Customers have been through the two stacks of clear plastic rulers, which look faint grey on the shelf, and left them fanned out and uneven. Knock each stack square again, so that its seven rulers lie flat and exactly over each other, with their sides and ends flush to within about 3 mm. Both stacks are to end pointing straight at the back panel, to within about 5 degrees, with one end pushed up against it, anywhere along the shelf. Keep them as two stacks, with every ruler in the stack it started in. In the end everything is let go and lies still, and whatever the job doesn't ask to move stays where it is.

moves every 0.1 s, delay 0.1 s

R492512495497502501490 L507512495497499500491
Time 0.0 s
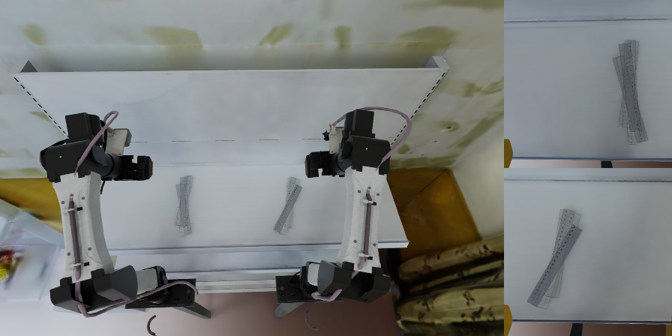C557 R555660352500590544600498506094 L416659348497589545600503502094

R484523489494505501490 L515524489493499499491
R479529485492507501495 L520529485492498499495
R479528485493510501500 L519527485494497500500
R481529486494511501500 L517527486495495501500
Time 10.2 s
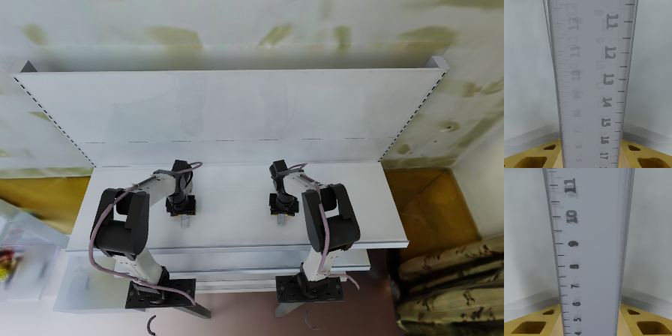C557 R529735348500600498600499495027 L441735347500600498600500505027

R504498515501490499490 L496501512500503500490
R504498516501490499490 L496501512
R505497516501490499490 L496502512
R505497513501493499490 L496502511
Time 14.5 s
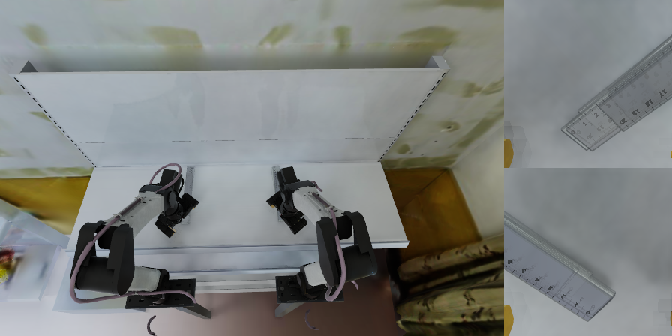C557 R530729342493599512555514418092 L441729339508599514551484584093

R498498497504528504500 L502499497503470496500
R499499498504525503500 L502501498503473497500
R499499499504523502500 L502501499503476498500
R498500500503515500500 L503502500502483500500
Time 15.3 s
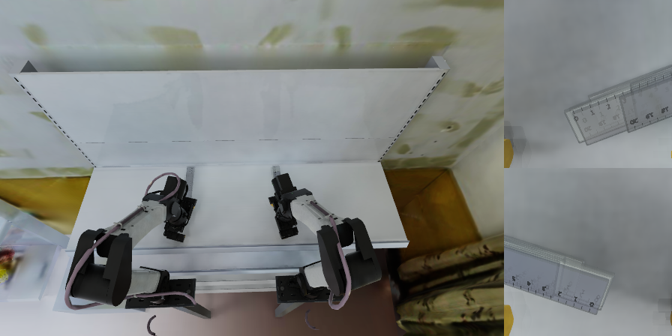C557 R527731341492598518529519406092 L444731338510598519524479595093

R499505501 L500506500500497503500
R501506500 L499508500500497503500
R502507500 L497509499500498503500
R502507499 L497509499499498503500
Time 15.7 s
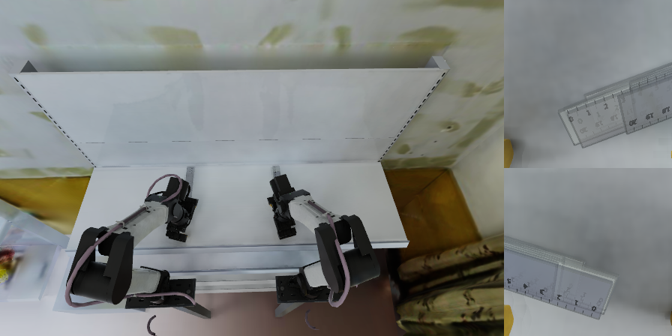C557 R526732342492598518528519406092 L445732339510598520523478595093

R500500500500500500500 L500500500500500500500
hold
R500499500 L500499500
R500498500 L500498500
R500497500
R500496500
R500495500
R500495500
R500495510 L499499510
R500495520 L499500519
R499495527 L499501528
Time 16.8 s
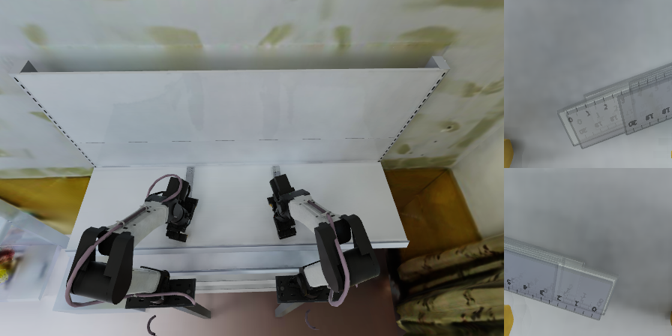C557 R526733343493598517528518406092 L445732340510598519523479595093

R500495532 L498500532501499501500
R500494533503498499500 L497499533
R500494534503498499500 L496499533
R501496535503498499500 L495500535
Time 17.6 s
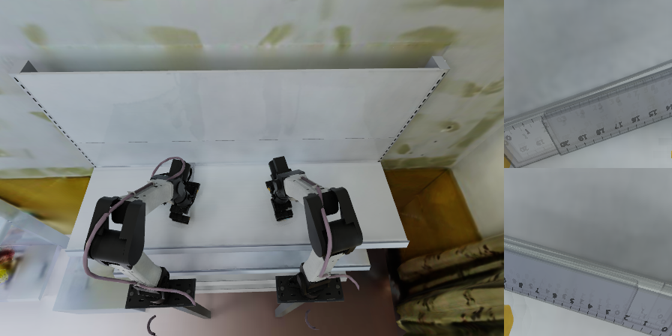C557 R525732359492598517527519406093 L445732355510598519523480595093

R503500523 L494501525501499503500
R504499517 L493500519501499503500
R504498515 L493499517501499503500
R504497515502498498500 L493499517502499503500
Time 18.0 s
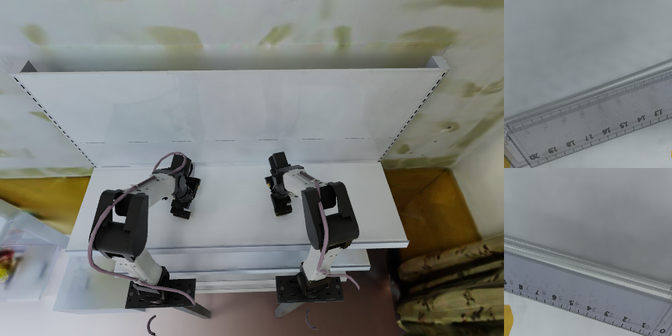C557 R525732363492598517527519406093 L445732360509598518523480595094

R504497516502499498500 L493499519502499503500
R504497517502499498500 L492499519502499503500
R504496518502499498500 L492499520502499503500
R504495520503499498500 L492499521502499503500
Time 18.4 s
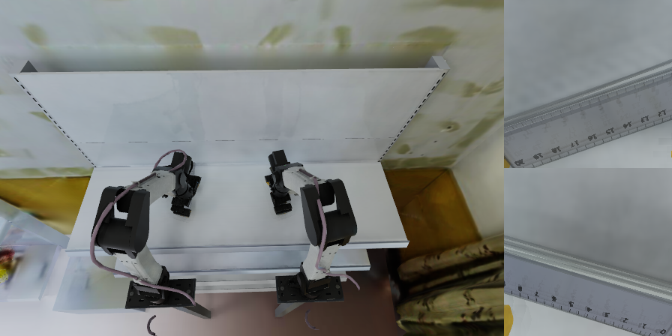C557 R524733364493599515528517405093 L445732361509598517523482596094

R505494519504499498500 L492498520503499503500
R505493519505499499500 L492497519504499503500
R505491519506499499500 L492496519505499503500
R505490518506499498500 L492496519505499503500
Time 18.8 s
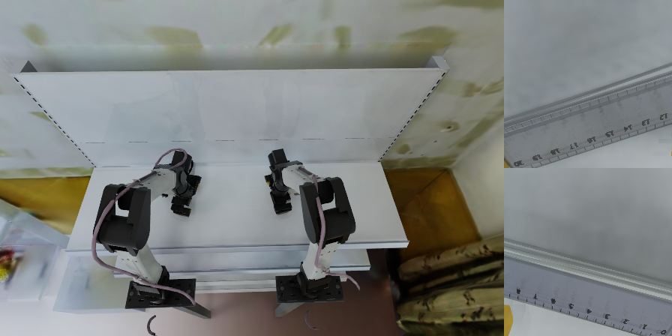C557 R524733364492599514527515405093 L445732361509598515523483596094

R500500500500500500500 L500500500500500500500
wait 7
R501499486 L500500486
R501499471 L500499471
R502499466 L500500466
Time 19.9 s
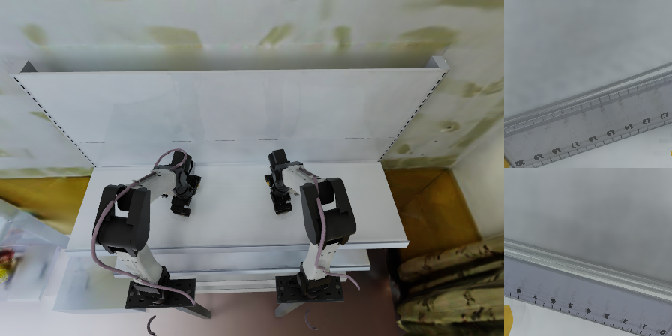C557 R525733360492599515527516405093 L445732356509598515523483596094

R501497465 L501498467
R500495467 L503496468
R500486473 L503487474
R500478482 L502479482
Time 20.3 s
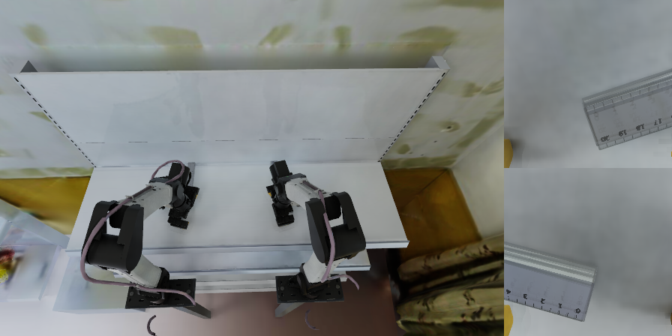C557 R526732350492599512527514405093 L445731347510598515523483596094

R498471493506494496500 L502475492504505504500
R497469499510488492500 L502474496508511509500
R499469504513483489500 L501474502511516512500
R503469509515480487500 L497474505512519515500
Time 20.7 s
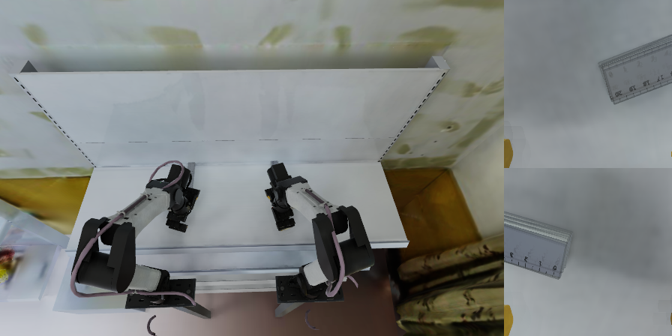C557 R524726346495599516535517408093 L447724345508598520532479592094

R506471512516478485500 L493478508512520516500
R507473513515477484500 L492479510513520517500
R508476516515477483500 L491481513513521517500
R508477518515477483500 L491483515513521517500
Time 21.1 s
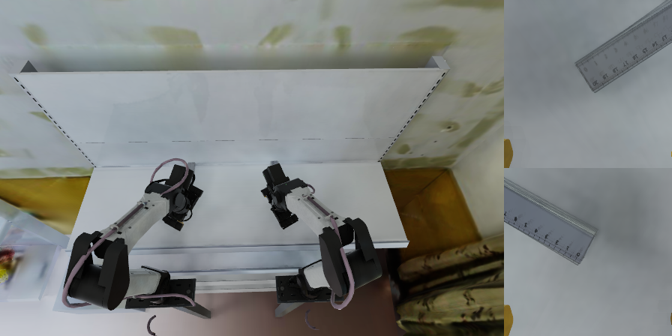C557 R525720349502596528555522420093 L446718347500595530552474581094

R507480521516477484500 L490488516513521518500
R508482521515476483500 L490491516512522518500
R509487520514476482500 L490495516511522519500
R510491519513476482500 L490497518510522519500
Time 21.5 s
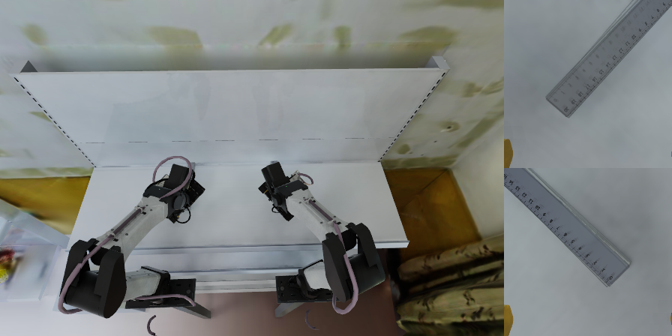C557 R525716356505590544574526438093 L444715353496589545571471564094

R510494521512477481500 L489499520510521519500
R510495522512477481500 L488502521510521519500
R511498525512478481500 L487506522509520520500
R513503525510478480500 L487511522507520521500
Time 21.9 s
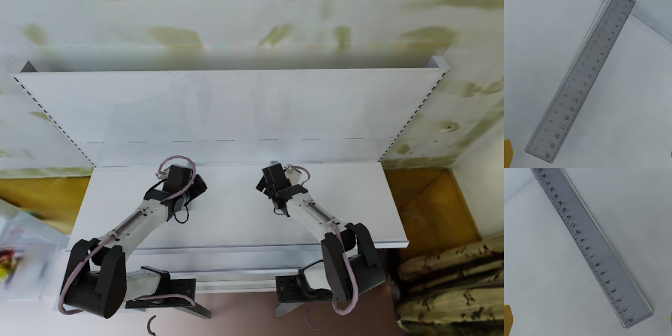C557 R525714365503581559588526461093 L444713362495580560587473542094

R512509525509478479500 L488515522506520521500
R511511525508478479500 L489517523506520520500
R509513525508478479495 L490519524506520520495
R507514526508477480495 L493521524505521519495
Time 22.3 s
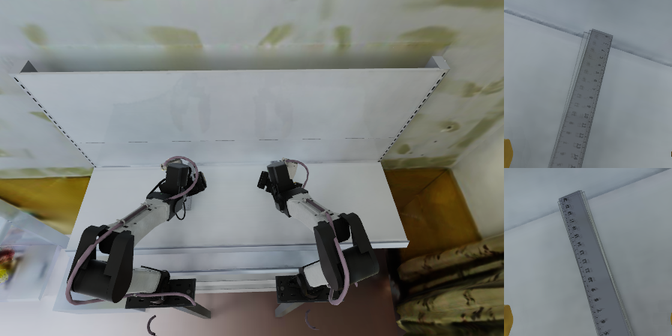C557 R526717375503571571597515482091 L441715372494570571596485522092

R504517528505480483494 L495524526503518516494
R503519530503483486500 L497525527501515513500
R501515526502487490500 L498522524500511509500
R499507527502491494493 L500514525501508506494
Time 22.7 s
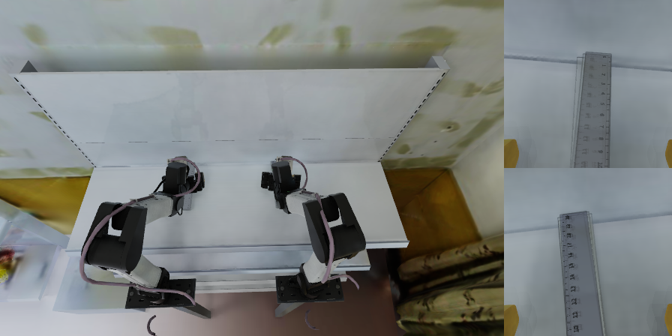C557 R528726383501568573600501497086 L439725380496568573600499507087

R497499529503494497493 L501505528503505503494
R497498529504496498500 L501503527502503501500
R498498525504497499500 L500503523
R499497521503498499500 L500502521
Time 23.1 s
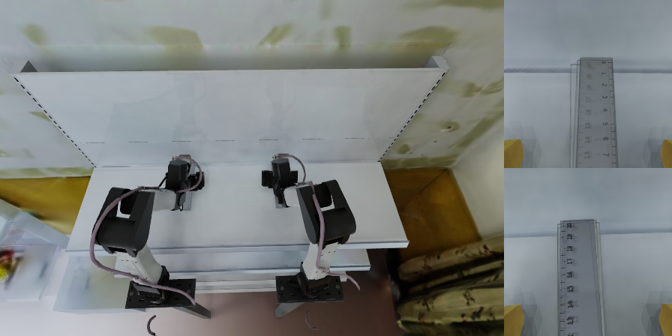C557 R527729389499567574600499502080 L440728386497568573600501503081

R500496519503498499500 L500500519
R500494518503499500500 L500500517
R501494518503499500500 L500499516
R501494518503499500500 L499500516
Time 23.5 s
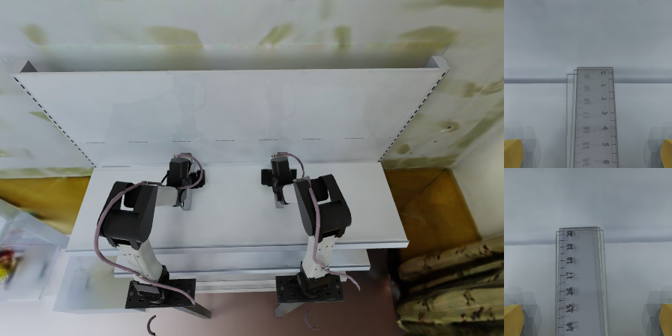C557 R527731392499568573600499502080 L440730389497568573600501503081

R501494518504499500500 L499500516
R500493515504499500500 L499499514
R500491512503499499500 L499497512
R500490511503499499500 L499495510
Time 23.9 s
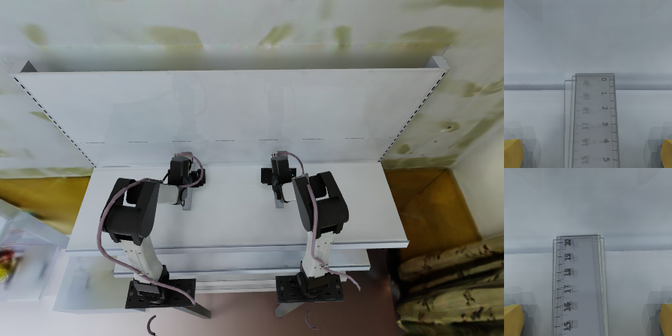C557 R527732394499568574600499502080 L440731390497568573600501503081

R500490511503499499500 L499495510
R501491510 L499495510
R501491510 L499495510
R501491509 L499495510
R501491509 L499496509
R501491509 L499496509
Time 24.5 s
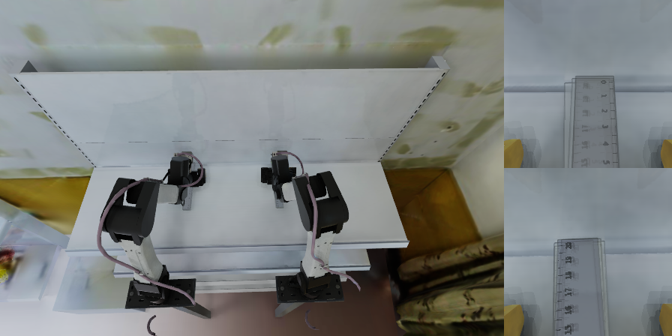C557 R527732394499567574600499502080 L440731391497568573600501503081

R501491509 L499497507
R501491509 L500498506
R501493507 L500498506
R501496504 L500498505
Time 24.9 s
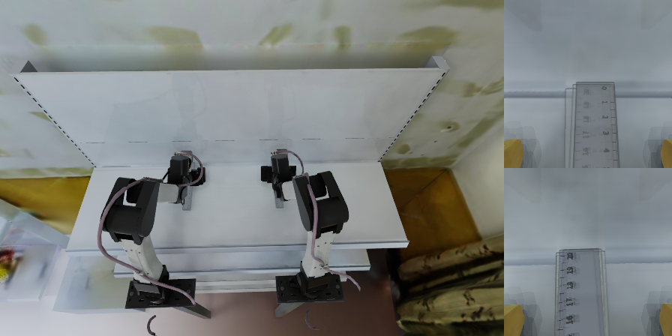C557 R527730396499566575600499502080 L440731392497568574600501503081

R500499502 L500498505
L500498505
L500498505
L500498505
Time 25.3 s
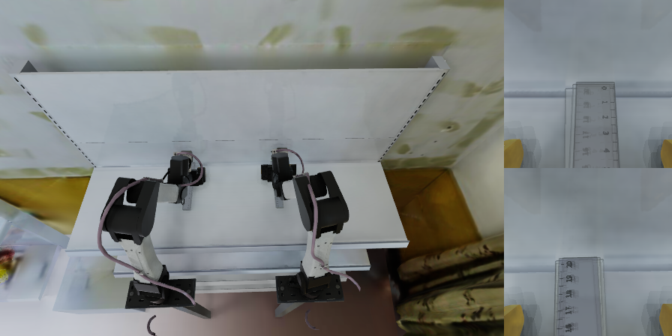C557 R527730397499565576600498503080 L440731392497568574600501503081

L500498505
L499499503
hold
hold
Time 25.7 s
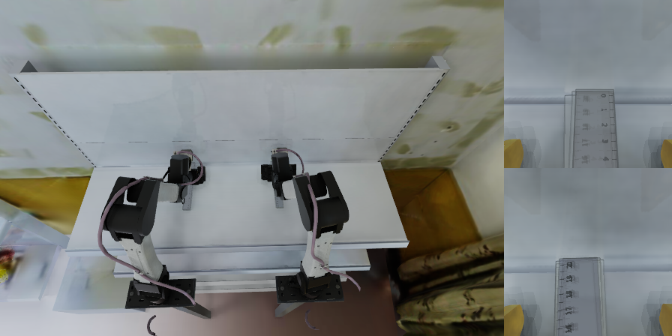C557 R527730397499565576600498503080 L439730393497567574600501503081

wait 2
R500503500 L500503501
R499506501499500501500 L500505502
R499506501 L500507501498500500500
R498505502499500501500 L499507501
R497505503499500501500 L499507502
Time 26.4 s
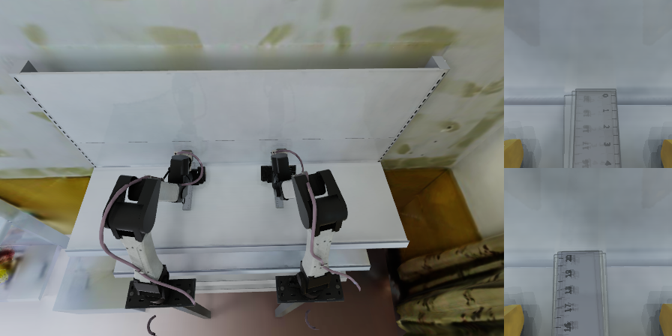C557 R526732397499567574600498503080 L439732394498567574600501503081

R497505503 L499508500497500500500
R498507500498500500500 L500509498497500500500
R499508497 L500507498
R500500500500500500500 L500500500500500500500
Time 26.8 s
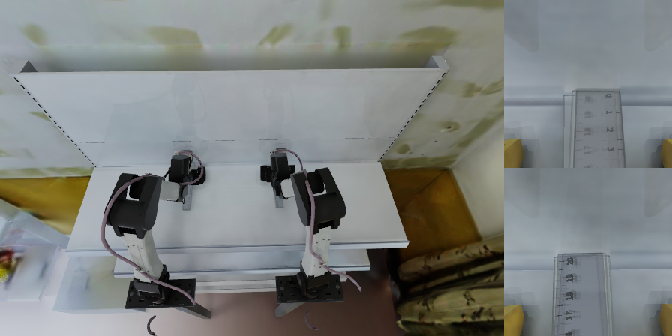C557 R526733397499568574600498503080 L439734394498568573600501503081

L500500500
hold
hold
hold
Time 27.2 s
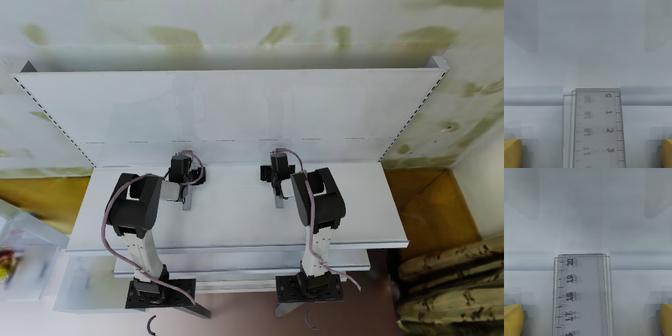C557 R526733397499568574600498503080 L439734394498568573600501503081

R500503500500500500483 L500503499500500500482
R500506500500500500483 L500506499499500500482
R500506500500500500460 L500507498499500500460
R501505499499500500463 L500506498499500500464
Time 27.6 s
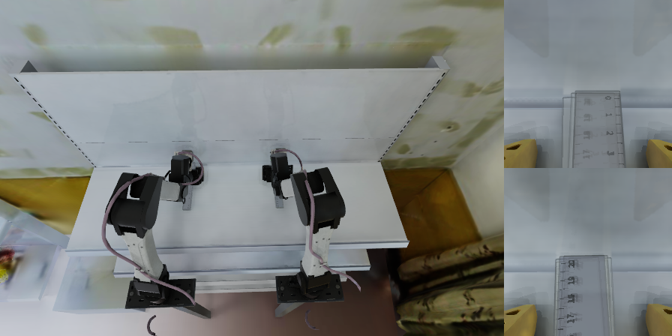C557 R526733398498567574600499504038 L439734395498567574600501503039

R501505498499500499481 L500506497498500500481
R501505497 L500506496
R501505497 L500505496
R501505497 L500505496
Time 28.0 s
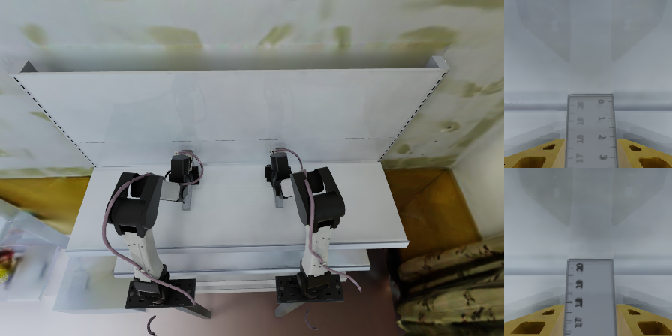C557 R526733398498567574600499504028 L439734395498567574600501503028

R501505497 L500506496
R501505497499500499511 L500506496498500500512
R501505497499500499511 L500506496498500500512
R501505497499500499506 L500506496498500500506
R501505497 L500506496
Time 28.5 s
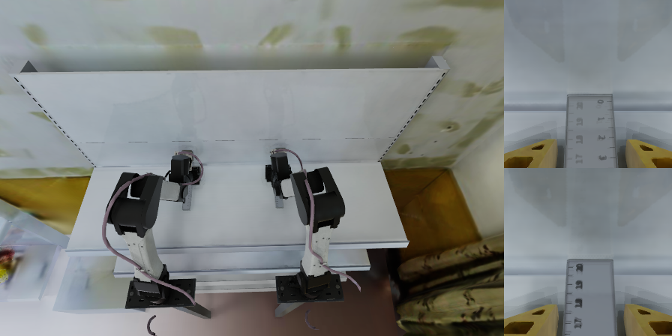C557 R526733398498567574600499504038 L439734395498567574600500503039

R501505497 L500506496
R501505497 L500505496
R501490481495500499523 L500490481494500500522
R501475466491500499523 L500474465490500500522
R500472456490500500510 L501472455489500500510
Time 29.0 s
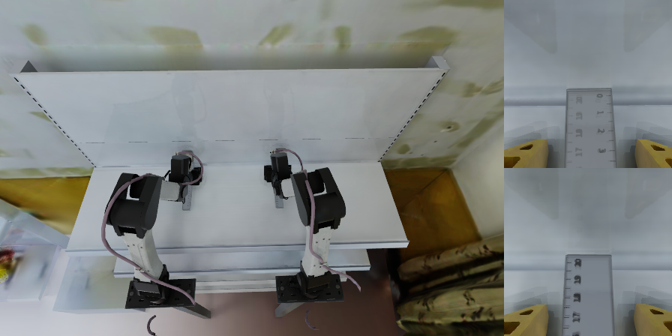C557 R527733393499573568600497504060 L439734389497574567600502502060

R499472458493501502500 L503473457493499499500
R496477463495501503500 L503481460493499498500
R494485461494501503500 L505491456491499498500
R494490460493502503500 L507494456492500498500
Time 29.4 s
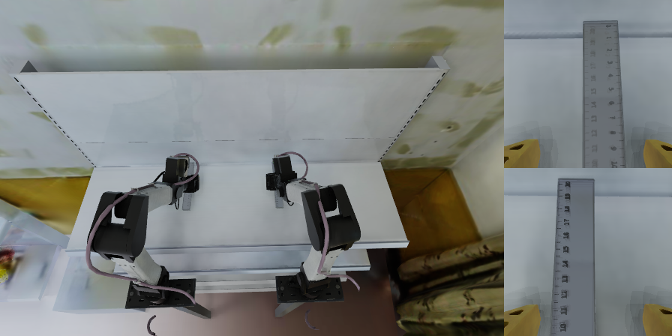C557 R529728379501581558600496504060 L438728376496582558600502503061

R494492462493502503500 L507495459493500498500
R494492474497502503500 L506495470495500498500
R495495480499502503500 L506499476496500498500
R495499481498501503500 L506503477496500499500
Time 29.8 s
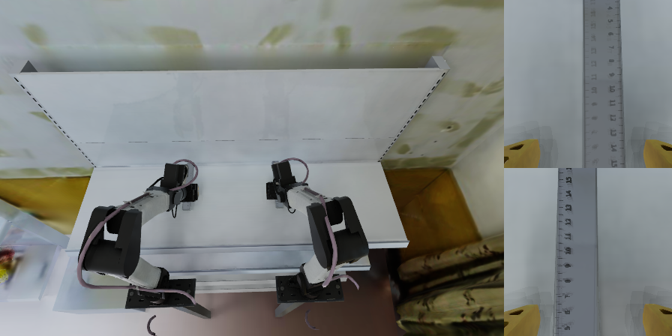C557 R529728369501586551600497504060 L438728366497586551600502503061

R496501480497501503500 L506505476496500499500
R495500483499501503500 L505504479497500499500
R495498486500501503500 L505502482
R495497487500501503500 L505501483498500499500
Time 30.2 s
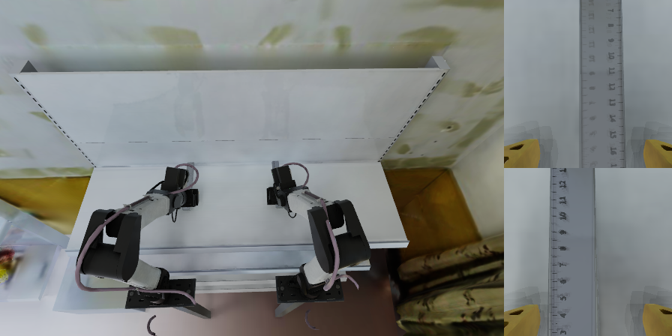C557 R529731364502588547600496504060 L439730361497588547600502503061

R495497488500501503500 L505501484
R494497488499501503500 L504500485498500499500
R494498488 L504501484
R494497490 L504500486
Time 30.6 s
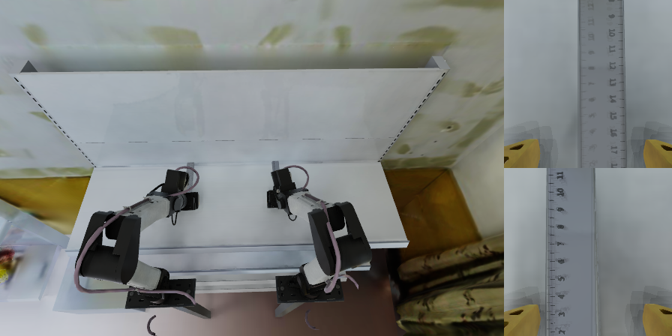C557 R529732361502589545600496503060 L439731358497590544600502503061

R495496493 L504499489
R495494495 L505498492
R494493497 L505497492
R494493497502500502500 L504498492
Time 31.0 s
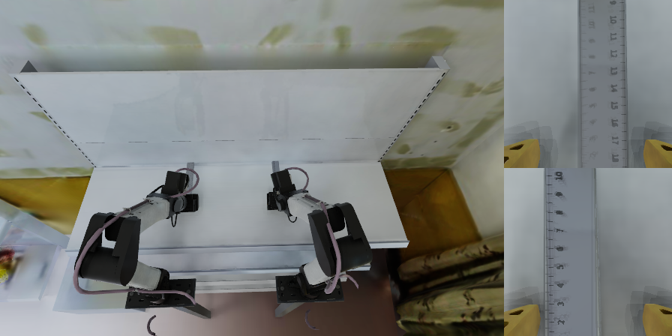C557 R529733360502590544600496503060 L439732357497590544600502503061

R494493497 L504498493
R495493497502500502500 L504498493
R495493498502501503500 L504497493
R495493498502501503500 L504497493
R495493498502501503500 L504497493
R495493498502501502500 L504497493
R495493498502501502500 L504497493
R495493498502501502500 L503498495
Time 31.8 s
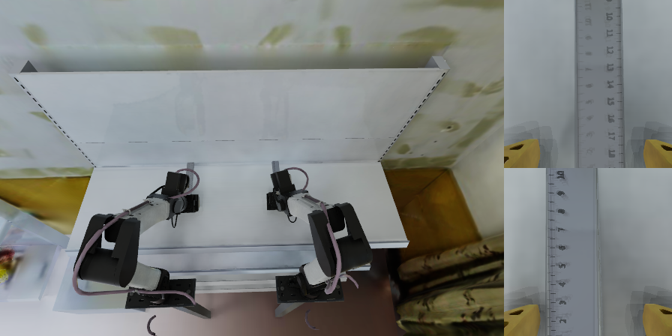C557 R529733360502590544600497503060 L440731356498589545600501503061

R495493498502500503500 L501500496
R495493498502500503500 L500501497
R496494498 L500501498
R497496498
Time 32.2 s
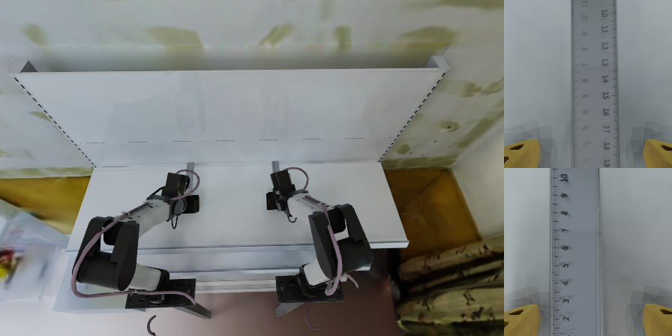C557 R529732360501589545600497503060 L440731356498590545600501503061

R497496498
R497496498
R497496498
R497496498
R497496498
R498497498
R499500497
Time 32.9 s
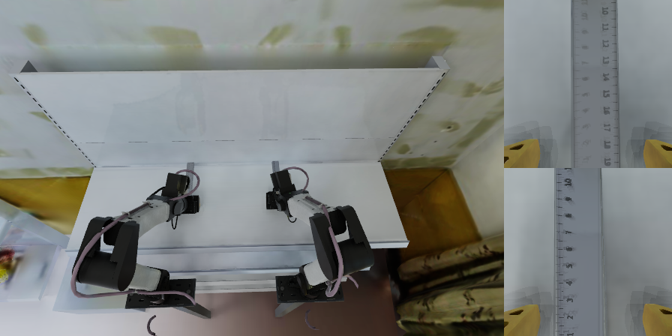C557 R528731360500589546600498503060 L440731356498590544600501503061

R499501498
R499501498
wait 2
R499503498 L500503499499500500500
R498506498 L500505499
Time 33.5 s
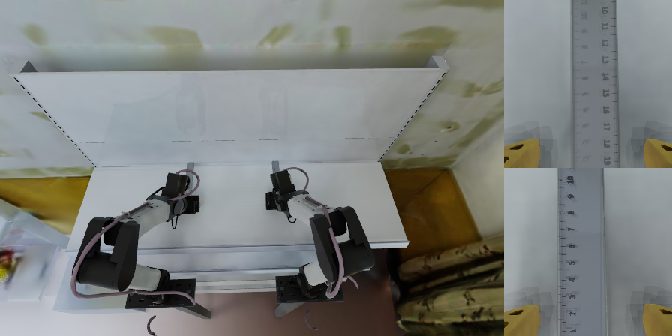C557 R528731359500589545600499503060 L440731356498590544600501503061

R498507498499500500500 L500507498
R498508499 L501509498498500500500
R498510499 L501510500
R498512498 L501511501
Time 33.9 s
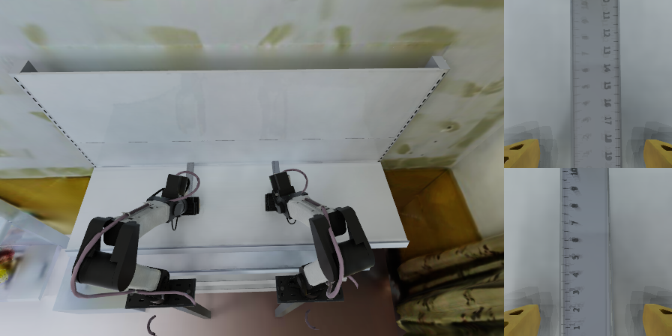C557 R527733359499589546600499503060 L440733355498590544600501503061

R499514497497500499500 L500513499
R500514498497501499500 L500514498498500500500
R500513498 L500513499
R501513498 L500513499497500500500
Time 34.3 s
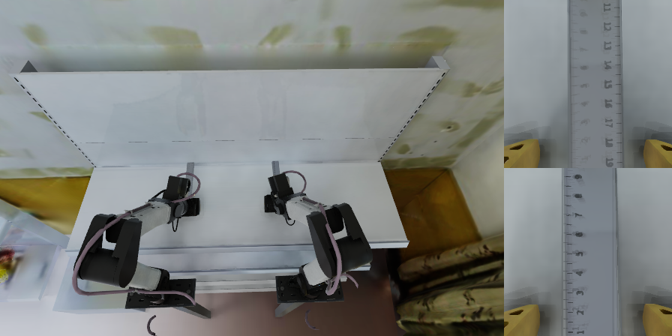C557 R526734359499589546600500503060 L440734355498590544600501503061

R500500500500500500500 L500500500500500500500
R500500500 L500500500
hold
hold
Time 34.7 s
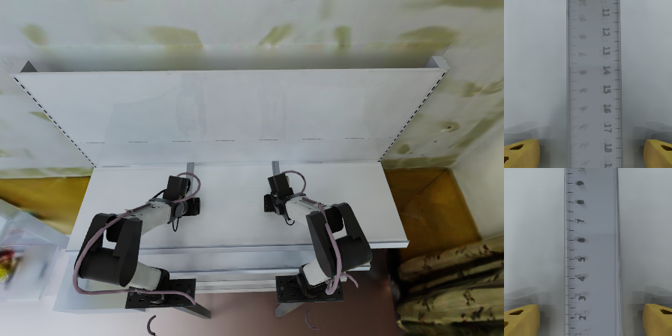C557 R526734359499589546600500503060 L440734355498590544600501503061

hold
R500502501500500500484 L500503500500500500484
R500504501500500500484 L500506500500500500484
R500504501500500500475 L500506500500500500475
